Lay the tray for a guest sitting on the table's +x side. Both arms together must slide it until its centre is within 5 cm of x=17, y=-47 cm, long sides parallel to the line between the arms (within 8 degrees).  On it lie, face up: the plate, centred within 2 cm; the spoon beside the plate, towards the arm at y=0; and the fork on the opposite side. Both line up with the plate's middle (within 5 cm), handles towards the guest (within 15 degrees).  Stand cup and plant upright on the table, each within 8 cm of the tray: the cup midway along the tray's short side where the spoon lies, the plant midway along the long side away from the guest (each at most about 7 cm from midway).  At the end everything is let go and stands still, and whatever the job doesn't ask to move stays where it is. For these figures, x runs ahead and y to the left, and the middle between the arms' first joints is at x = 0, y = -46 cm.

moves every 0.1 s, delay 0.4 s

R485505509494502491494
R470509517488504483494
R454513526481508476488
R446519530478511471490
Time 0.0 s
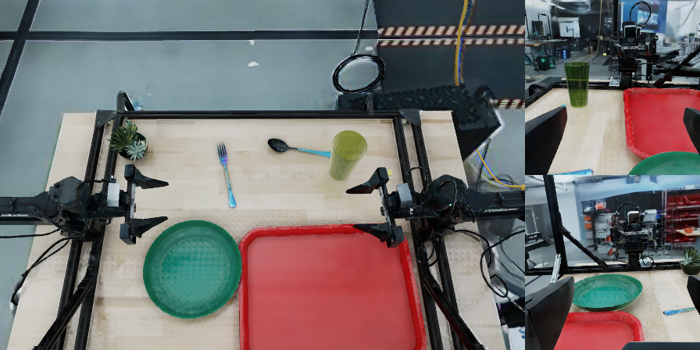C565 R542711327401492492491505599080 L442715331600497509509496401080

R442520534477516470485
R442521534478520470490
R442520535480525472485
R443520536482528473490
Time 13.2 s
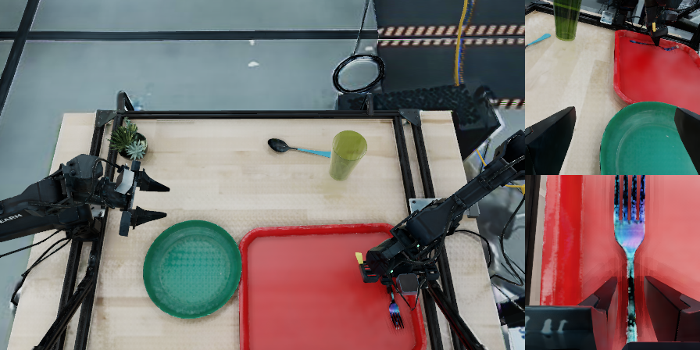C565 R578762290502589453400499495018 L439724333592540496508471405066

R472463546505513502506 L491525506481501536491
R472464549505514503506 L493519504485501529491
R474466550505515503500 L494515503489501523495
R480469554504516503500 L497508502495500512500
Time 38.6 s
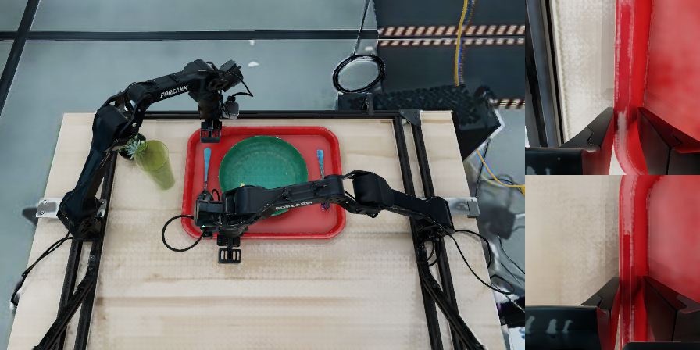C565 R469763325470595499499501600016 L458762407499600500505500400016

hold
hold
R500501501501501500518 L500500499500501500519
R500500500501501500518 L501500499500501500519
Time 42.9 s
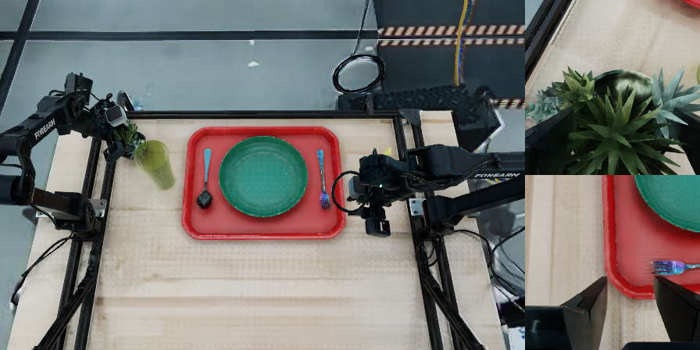C565 R546723332451587500501501600032 L403747390545587520544498410065

hold
hold
hold
L499488500
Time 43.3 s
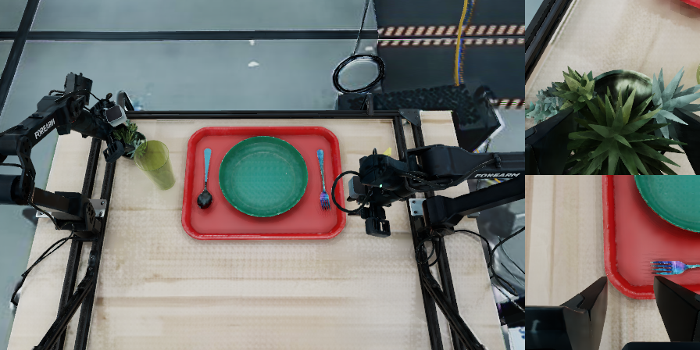C565 R546723332451587500501501600032 L403747390545587520544498410065

L499475500
L500456501
L500445499
L502437499
L504435497500501500490
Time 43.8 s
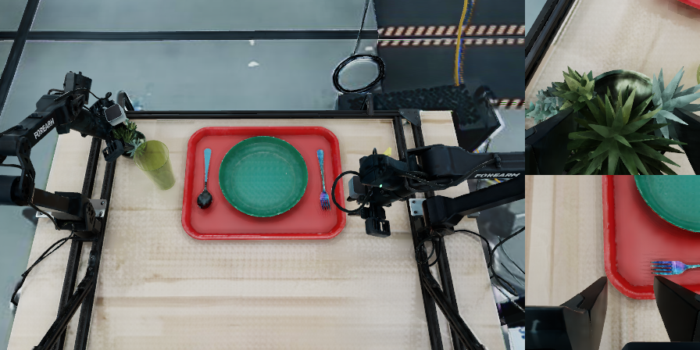C565 R546723332451587500501501600032 L402744390545587520544498410065

L513436493500505500490
L520438490500508500490
L536452483500515500490
L547465478500520500490
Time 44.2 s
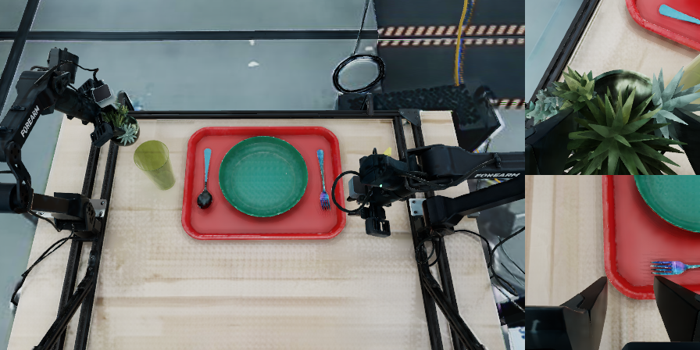C565 R546723332451587500501501600032 L403722390545587520544498410065

L556482473500524500490
L558493471500524499490
L557499467500526500490
L555499464500526500490
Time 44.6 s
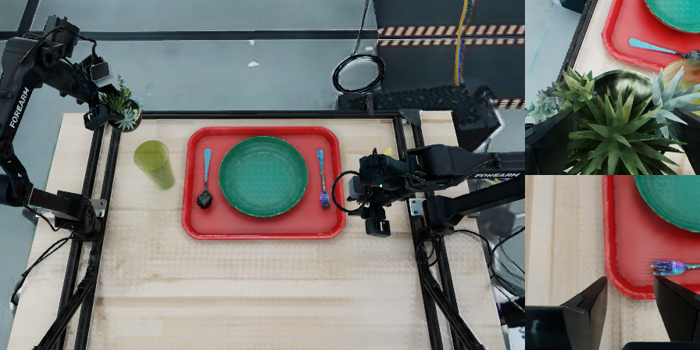C565 R546723332451587500501501600032 L413701385547587513529498404065

L553499460500526500490
L552499458500526499490
L549499456500527499490
L547500454500527500490
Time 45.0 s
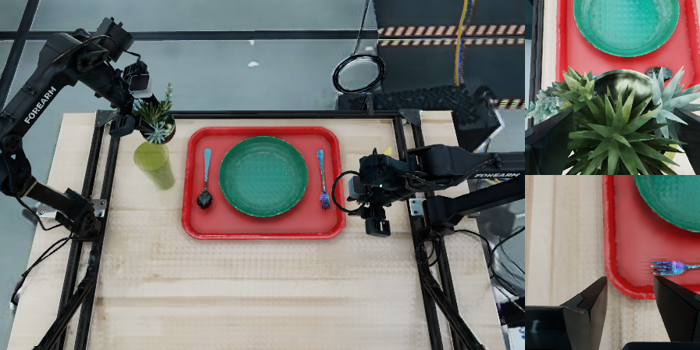C565 R546723332451587500501501600032 L436698374548587495495498400065

L544506452500527500490
L542512452500526500490
L538520452500525499490
L536525451500524499490
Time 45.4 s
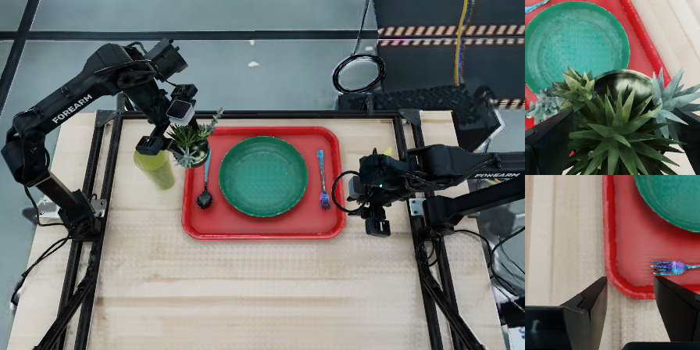C565 R546723332451587500501501600032 L456698357544587478458498409065

L530533453500522499490
L527537455501520499490
L523543458501519500490
L521545458500518500490
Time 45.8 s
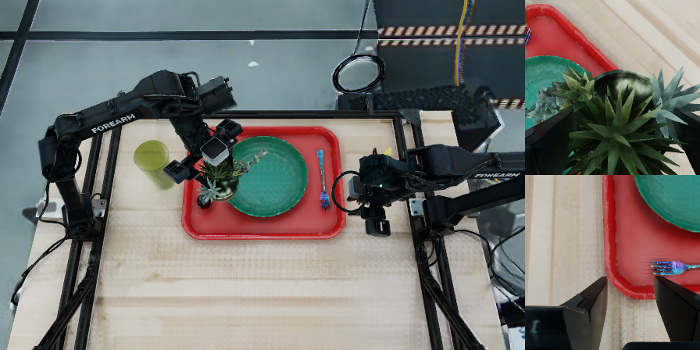C565 R546723332451587500501501600032 L472705338533587464429497430065

L519545459500517500490
L519544459500517499490
L515539470500513499490
L511535478500509500490
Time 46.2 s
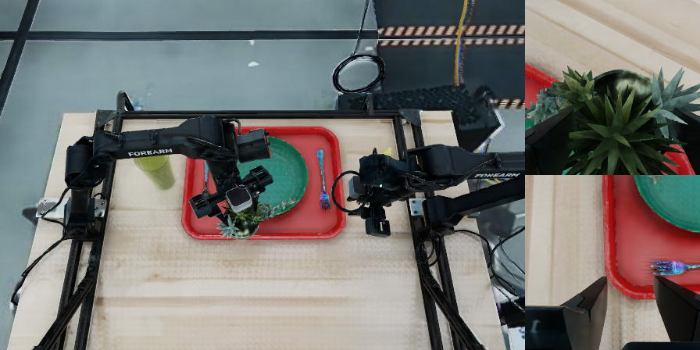C565 R546723332451587500501501600032 L482721321521587456412498452065

L506525491500504500490
L502520496
L501513500
L501510501
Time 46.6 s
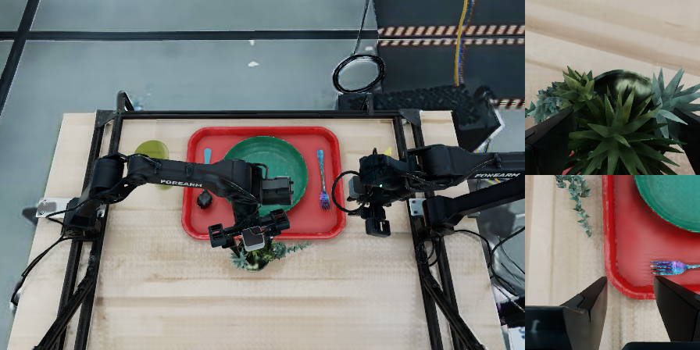C565 R546723332451587500501501600032 L488738307512587453404498472065

L501504500
L500501500
hold
hold
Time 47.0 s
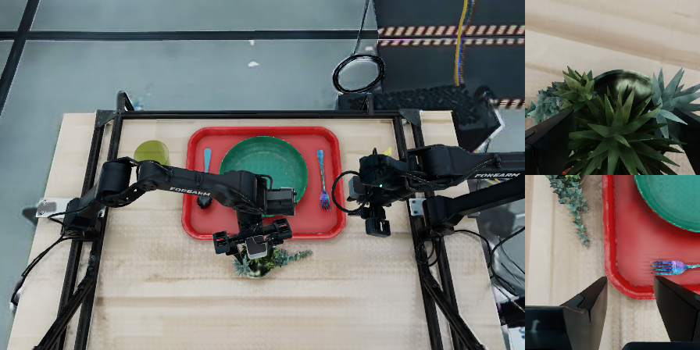C565 R546723332451587500501501600032 L489746306510587452404497474065

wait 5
L500499501500500500517
L500500500500500500516
L500499500500500499515
hold
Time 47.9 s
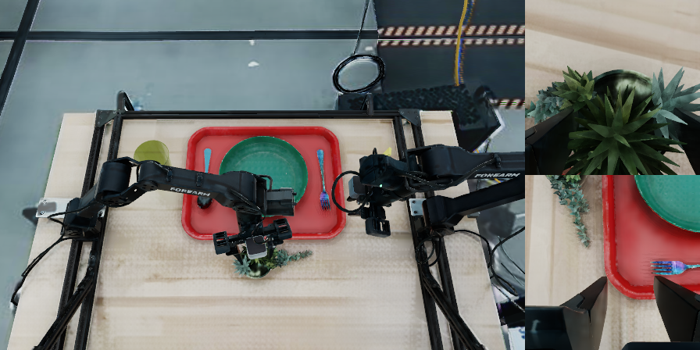C565 R546723332451587500501501600032 L489747306511587452404498474065

L499485500
L499470500
L490458503503499498500
L481453505507498495500
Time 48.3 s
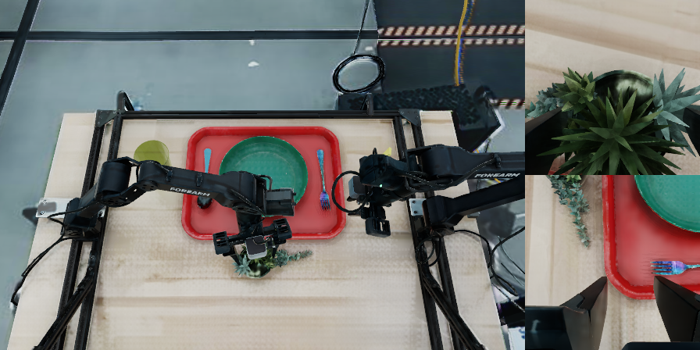C565 R546723332451587500501501600032 L489747306511587452404498474079

L464466510514496489500
L449482514519495486500
L447492514520495486500
L451493514519494486500
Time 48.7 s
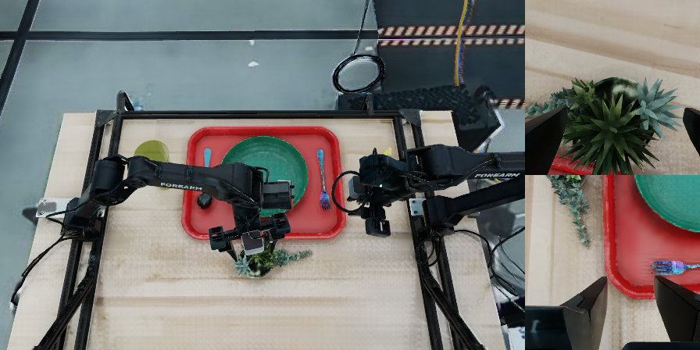C565 R546723332451587500501501600032 L487734306513588455404501473079

L461494510514495488500
L469496509511496491500
L485497505505498496500
L495499501
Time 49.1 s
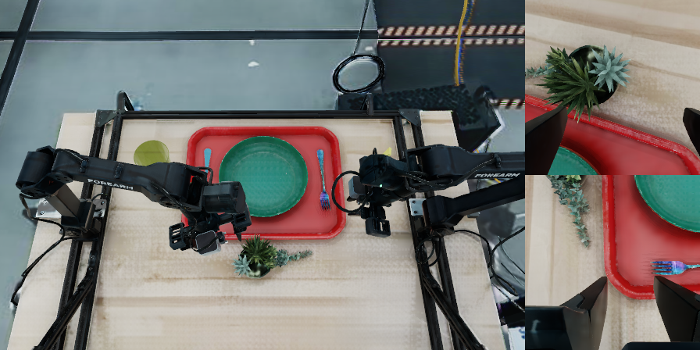C565 R546723332451587500501501600032 L468727311531593479407525472079

hold
hold
hold
hold
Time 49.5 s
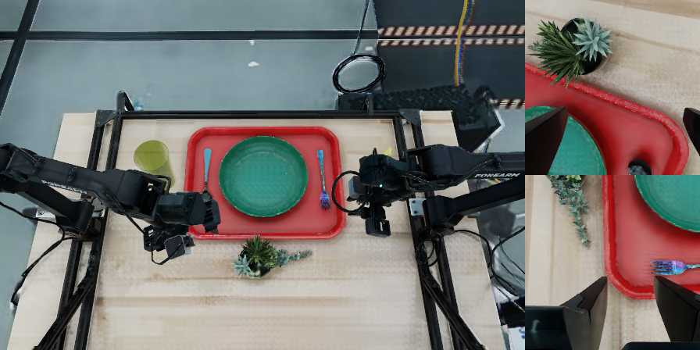C565 R546723332451587500501501600032 L458725314541591493412538472079

hold
hold
hold
hold
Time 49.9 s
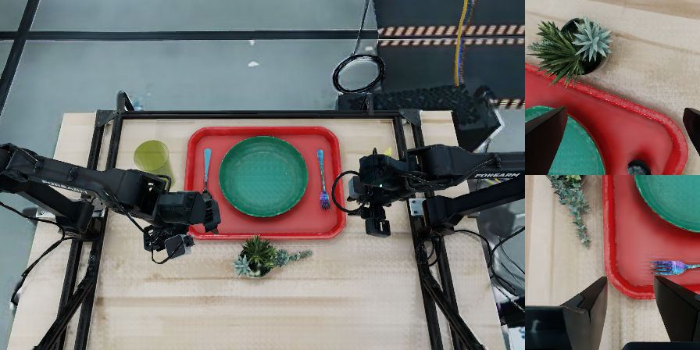C565 R546723332451587500501501600032 L458725314541591493412538472079

hold
hold
hold
hold
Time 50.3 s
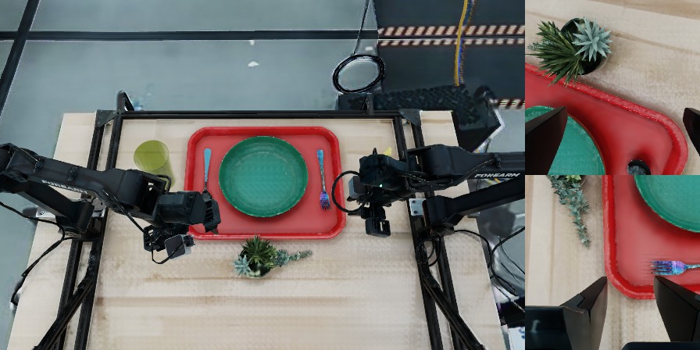C565 R546723332451587500501501600032 L458725314541591493412538472079

hold
hold
hold
hold
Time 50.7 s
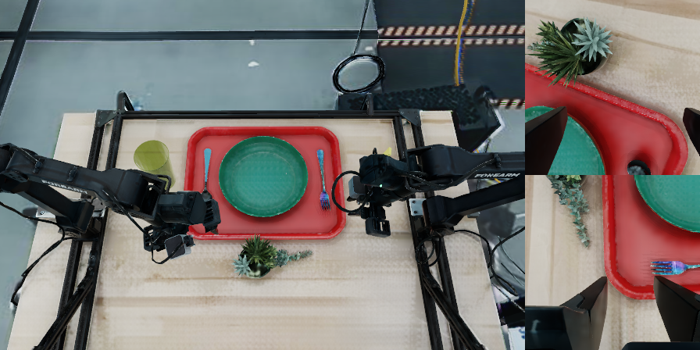C565 R546723332451587500501501600032 L458725313541591493412538472079

done
